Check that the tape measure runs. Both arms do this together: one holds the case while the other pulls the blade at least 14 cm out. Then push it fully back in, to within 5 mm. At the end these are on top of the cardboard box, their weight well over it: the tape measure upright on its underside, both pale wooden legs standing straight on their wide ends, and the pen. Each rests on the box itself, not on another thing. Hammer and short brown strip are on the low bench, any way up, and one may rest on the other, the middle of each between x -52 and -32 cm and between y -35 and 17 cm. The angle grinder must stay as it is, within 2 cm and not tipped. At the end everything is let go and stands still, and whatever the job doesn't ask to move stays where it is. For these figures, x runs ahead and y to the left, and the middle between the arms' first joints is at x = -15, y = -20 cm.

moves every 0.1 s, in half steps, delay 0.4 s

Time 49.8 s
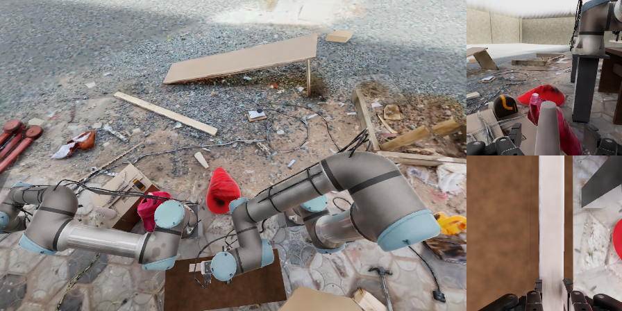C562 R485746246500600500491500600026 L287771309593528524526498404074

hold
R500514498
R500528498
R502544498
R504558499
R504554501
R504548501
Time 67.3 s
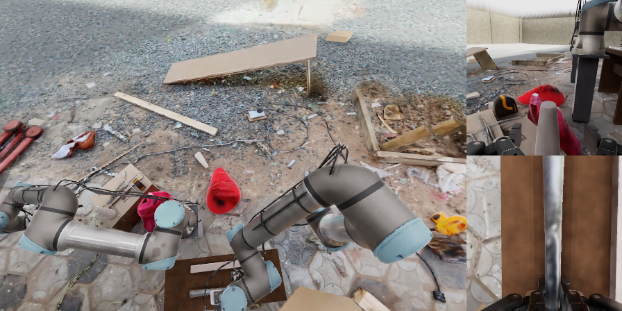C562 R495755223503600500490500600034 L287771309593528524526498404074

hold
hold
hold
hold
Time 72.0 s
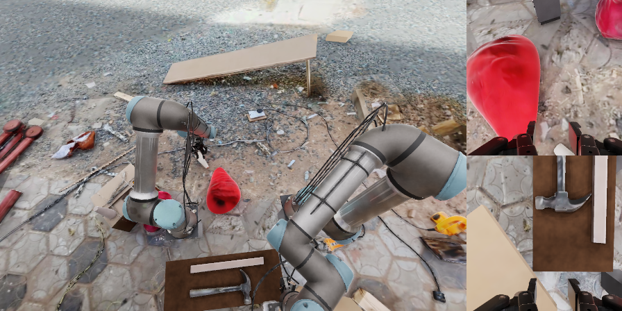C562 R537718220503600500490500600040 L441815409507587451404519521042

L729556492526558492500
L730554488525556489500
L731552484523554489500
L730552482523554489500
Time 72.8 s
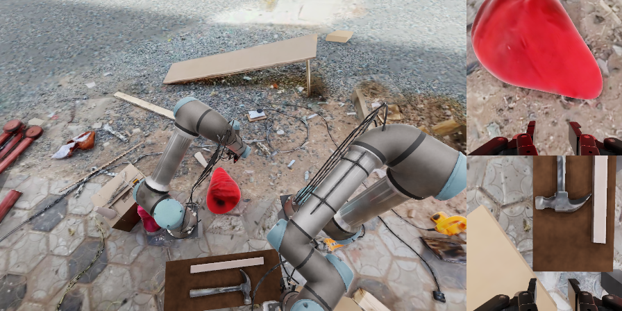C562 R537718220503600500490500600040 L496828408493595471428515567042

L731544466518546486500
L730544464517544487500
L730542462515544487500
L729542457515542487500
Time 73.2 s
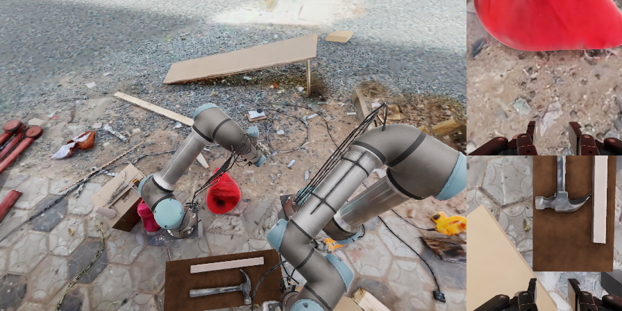C562 R537718220503600500490500600040 L524834406493598481445512582042

L717538457513538489500
L705536454511536488500
L669528460508528492500
L635522467506522493500
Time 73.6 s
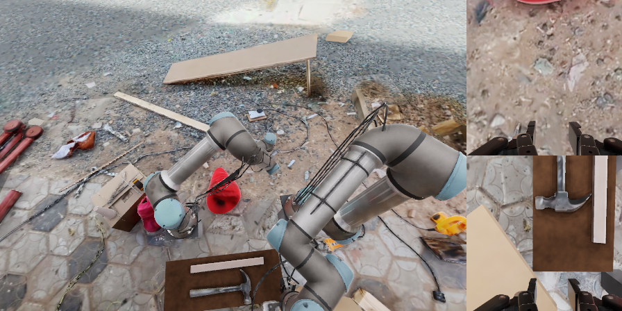C562 R537718220503600500490500600040 L552839402496599489461509592042

L589516477503514497500
L553510485502510498500
L526508492
L512506494
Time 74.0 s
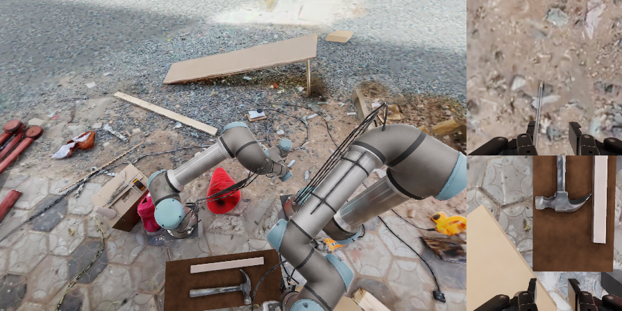C562 R537718220503600500490500600040 L575842397500600494475506597042

L505504497
L501504496
hold
hold
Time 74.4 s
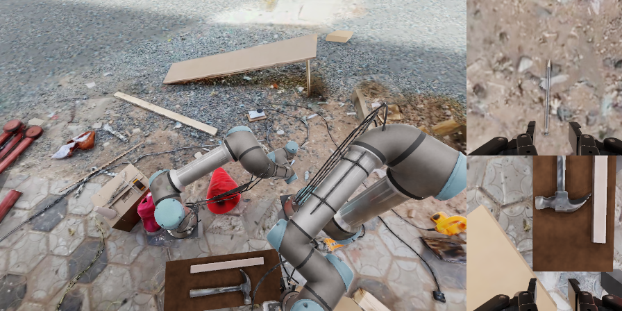C562 R537718220503600500490500600040 L581843396500600495478505598042

hold
hold
hold
L492518498
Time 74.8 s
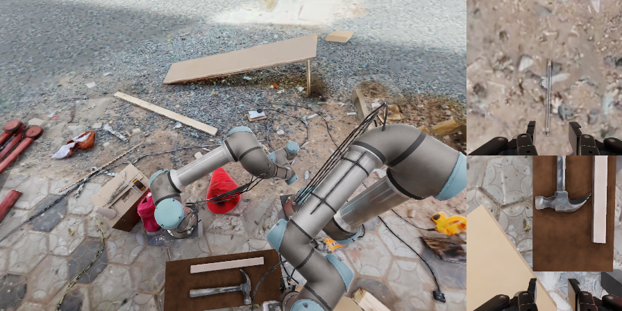C562 R537718220503600500490500600040 L582844395500600495479505598042

L484534496498500498500
L469570491
L458600488497502495500
L461612489
L470614489
L481596492
L491574494
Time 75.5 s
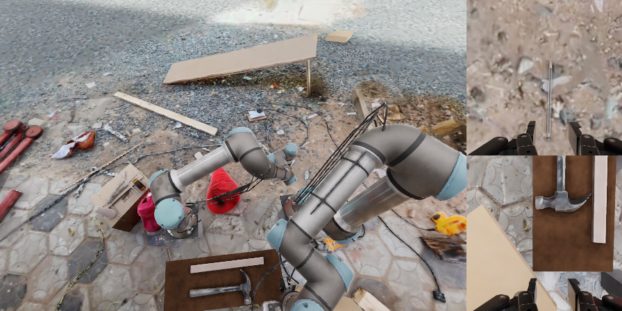C562 R537718220503600500490500600040 L579849394500600494479506598042

L497548497
L498528500
L500514500500500500460
L502506502500500500460
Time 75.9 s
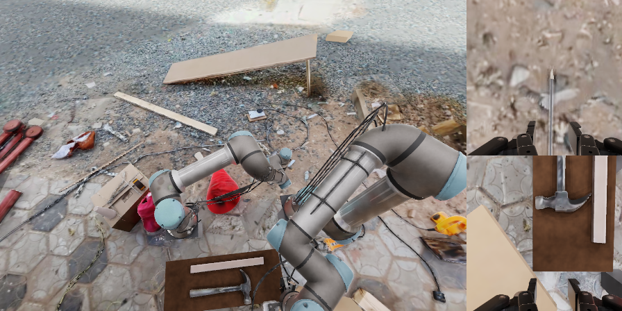C562 R537718220503600500490500600040 L576862393501600493480507598042

L502502502500500500460
hold
L502500502500500500472
L502500500500500500488
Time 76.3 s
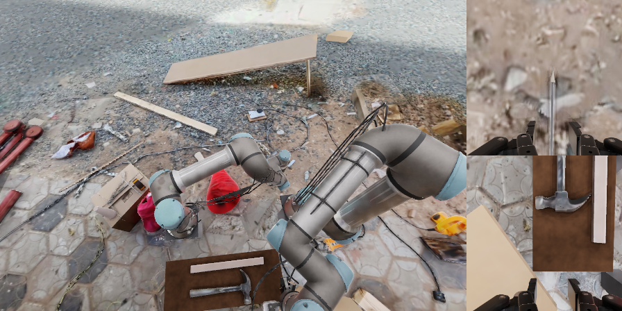C562 R537718220503600500490500600040 L575866392501600493480507598042

L500500500500500500492
L500500500500500500492
L500500500500500500492
hold
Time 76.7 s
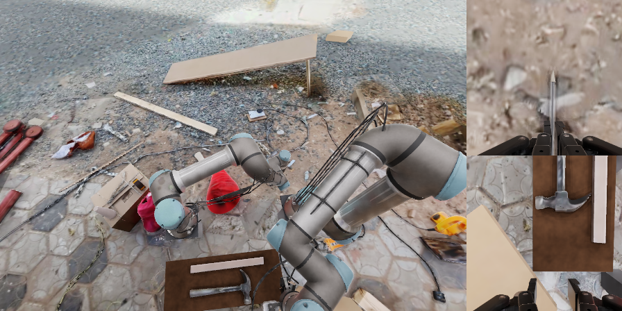C562 R537718220503600500490500600040 L575866393501600493480507598008

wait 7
L500480500
L500460500
L480424498500496500492
L464390496500490498492
L416380489500476500492
L376376484500464500492
L343380479500452500492
L319384476500446502492
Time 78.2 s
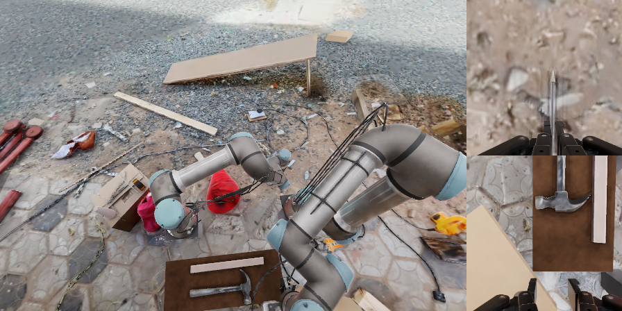C562 R537718220503600500490500600040 L574861392501600493479507598008

L307388473500442502492
L299392471500440502492
L298394469500438502492
L296396468502438502492
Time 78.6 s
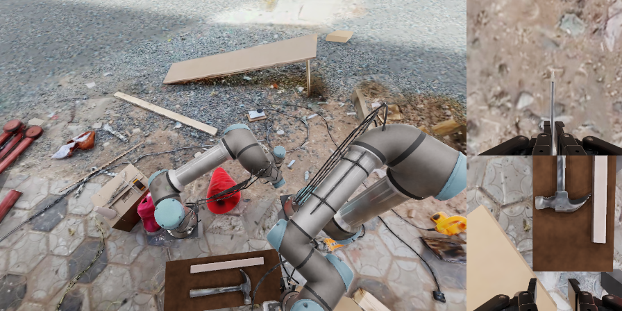C562 R537718220503600500490500600040 L559847390502600493465507593008

L294398468502436502492
L294400468502436502492
L294402468500434502492
L292402468499432504492
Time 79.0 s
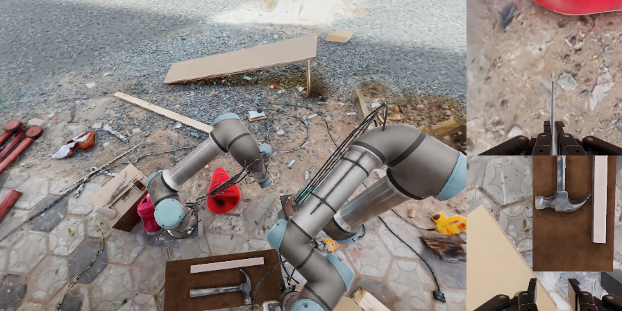C562 R537718220503600500490500600040 L534834387502600493442506581008

L292406466499430504492
L291408465499428504492
L289412465499424504492
L288416467501420504492
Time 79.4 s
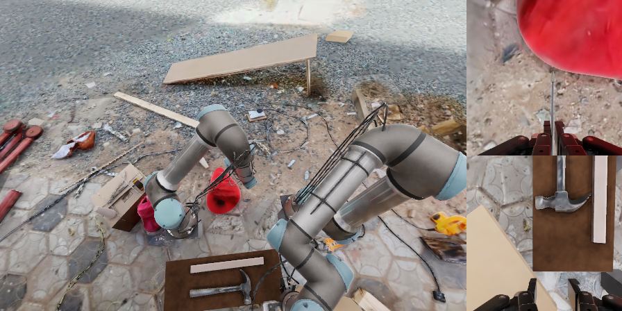C562 R537718220503600500490500600040 L509822383502600494423505563008

L286422468501412504492
L284430468502408502492
L282438467500400502492
L280444467500394502492
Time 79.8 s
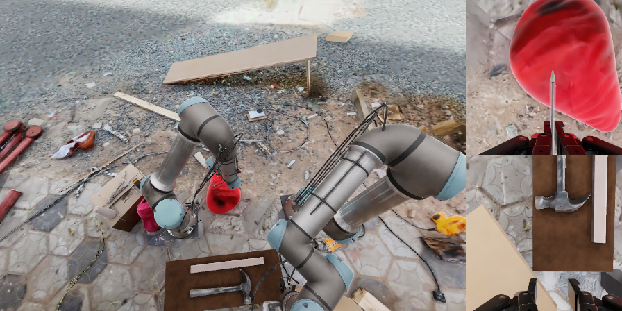C562 R537718220503600500490500600040 L484812379502600494407504537008

L280444465499388504492
L281444461499382504492
L282442457499378504492
L283440453499374504492
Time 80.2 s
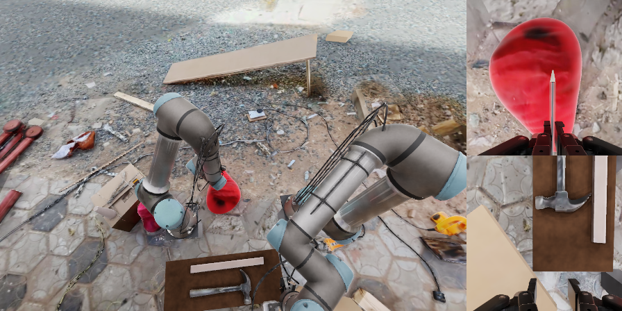C562 R537718220503600500490500600040 L458804376502600495400502498008

L284440447497372503492
L285438443498370502492
L286438440498370502492
L286440438498370502492
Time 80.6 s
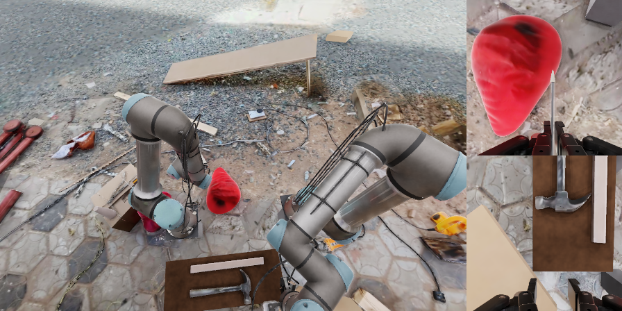C562 R537718220503600500490500600040 L431797371503600496413501451008

L287442434498372502492
L286444431498376502492
L286448431497382503492
L284452429497386503492
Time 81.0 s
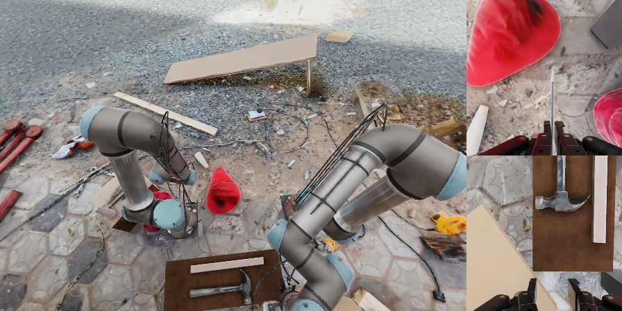C562 R537718220503600500490500600040 L405790365504600497451499413008

L283458427497394503492
L283464425498400502492
L282476422498408502492
L282488420498414502492
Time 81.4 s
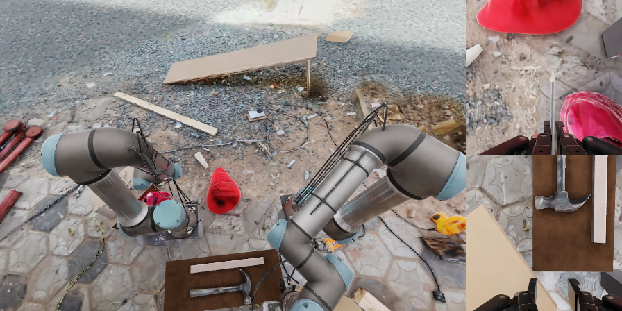C562 R537718220503600500490500600040 L379784357505600497500497400008

L287516417498420502492
L293542419498424502492
L325580430498432502492
L357610441498440502492
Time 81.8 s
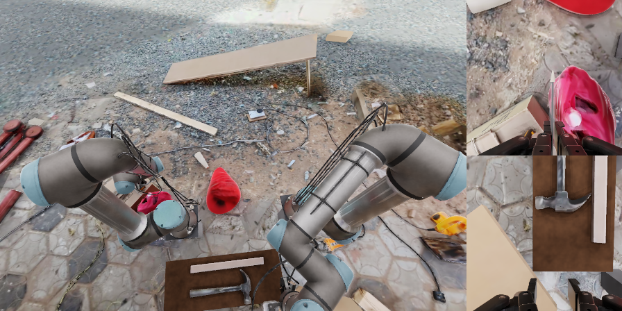C562 R537718220503600500490500600040 L353780349505600498540497408008

L402612460500456502492
L438606474500470500492
L467576484500482500492
L483548492500490500492
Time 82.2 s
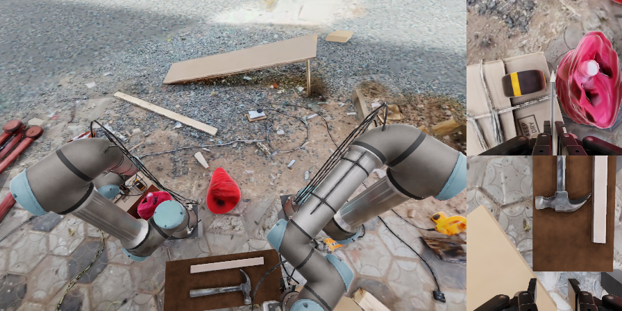C562 R537718220503600500490500600040 L330786340505600498566496425008

L493526496
L496512499
L498504500
hold
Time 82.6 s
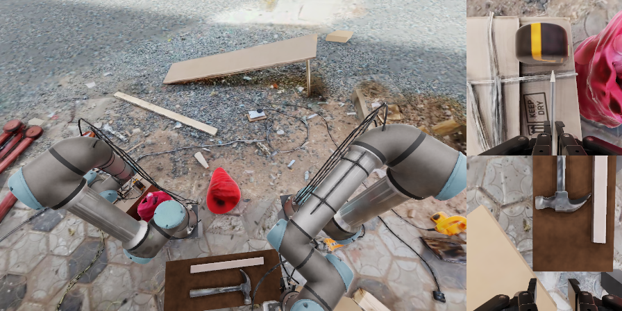C562 R537718220503600500490500600040 L323798337505600499574496433008

hold
hold
hold
L500512502
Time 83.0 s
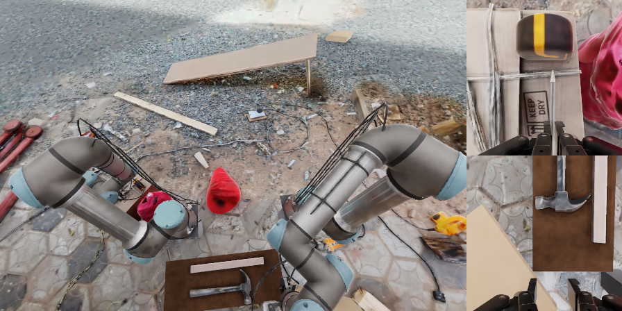C562 R537718220503600500490500600040 L323799336505600499575496434008

L500526502
L500538502
L500548502
L500546502
L500542500
L500530500500500502528
L500518500500500502528
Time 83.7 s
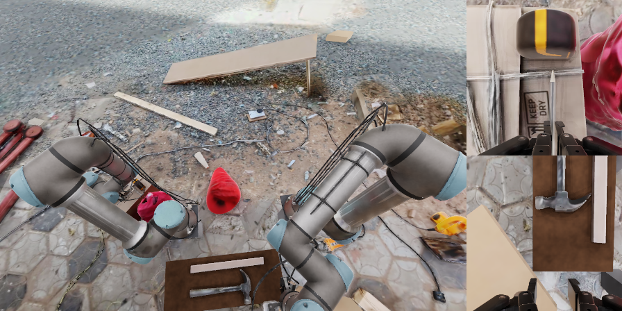C562 R537718220503600500490500600040 L322802337505600499575496434008

L500510500500500502528
L502506500500500500528
L502504500500502500517
hold
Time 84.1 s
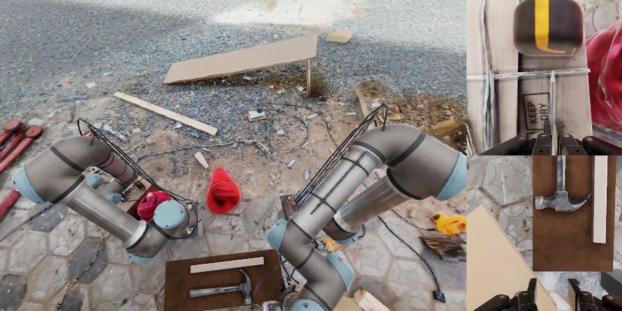C562 R537718220503600500490500600040 L322807337504600499575496434008

hold
hold
hold
hold
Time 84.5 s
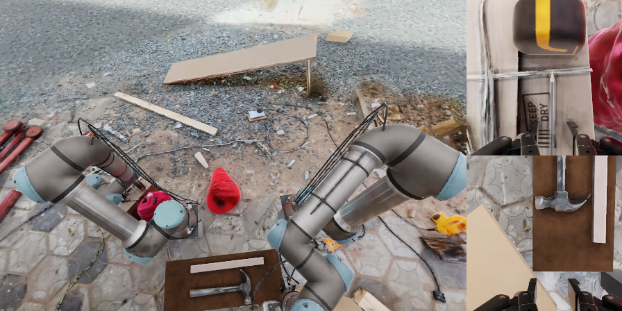C562 R537718220503600500490500600040 L322807337504600499575496434036

hold
hold
hold
hold
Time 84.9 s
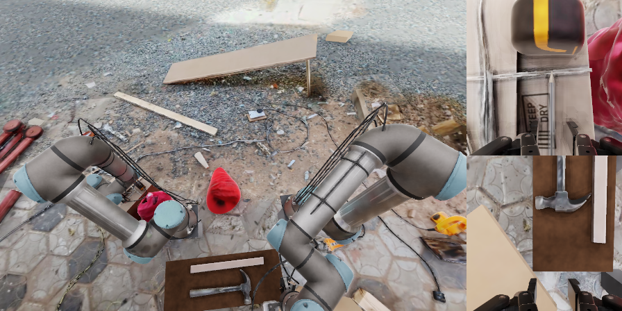C562 R537718220503600500490500600040 L322808337504600499575496434036

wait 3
L500480500
L500460500
L505418503500504502500
L512382509500508502500
L548364533499524506500
L580356555496536507500
L617384582497550512505
L646414600497562514505
L663458615496570516513
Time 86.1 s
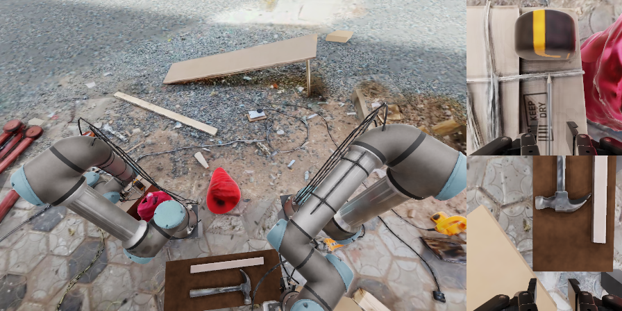C562 R537718220503600500490500600040 L323797338504600499573496432036

L674492621498578518513
L675522625498584520517
L674544627500588520516
L672560627501590521517
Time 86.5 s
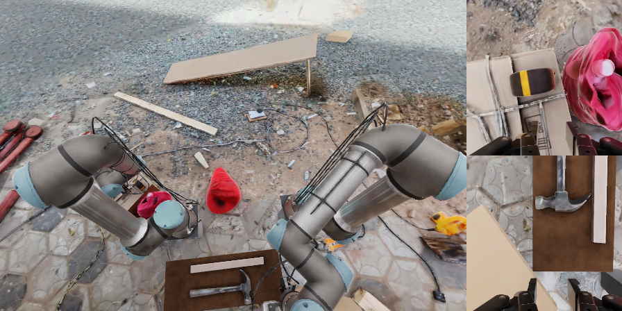C562 R537718220503600500490500600040 L338784348499600497557498418040

L670572626501592521516
L668580626501590521516
L666586628503590521516
L664592627503586521509
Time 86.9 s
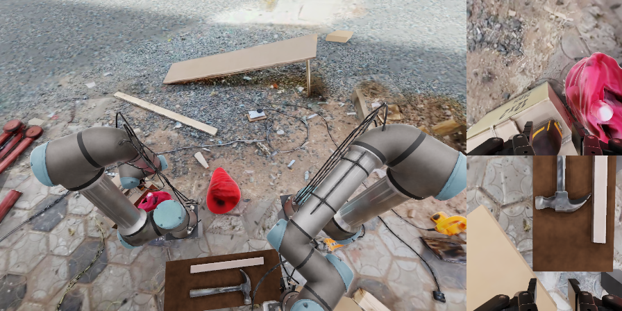C562 R537718220503600500490500600040 L359787364490599498526501403056

L664596627505584522508
L662602629508580520500
L660606628508578520500
L658610628508574518500
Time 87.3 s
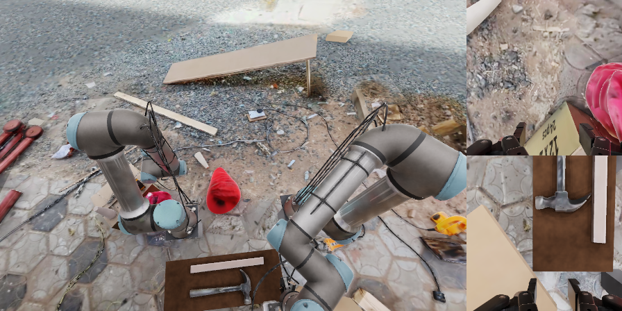C562 R537718220503600500490500600040 L379797379481598505488502401072

L654614627508570518500
L652618626508566518500
L650622626509564516500
L639618619509558514500
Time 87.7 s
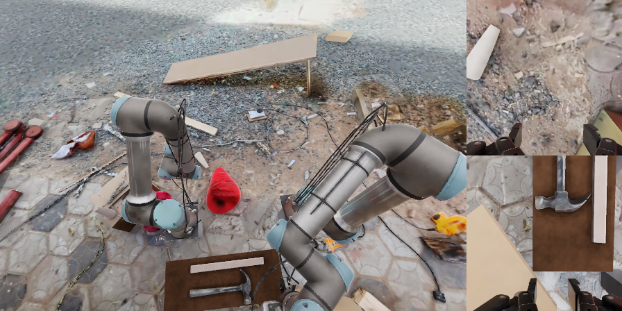C562 R537718220503600500490500600040 L398809395476596514456503410073

L630614613508552512500
L605596591506540510500
L584578572505530507500
L555552547503520505500
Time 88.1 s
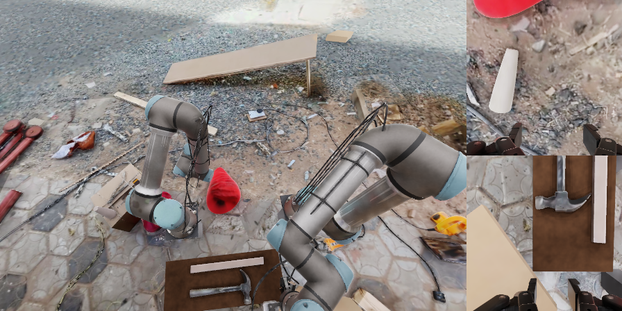C562 R537718220503600500490500600040 L416823410475594524433501426073

L534532530503512503500
L517518516502506502500
L508508508
L503504503
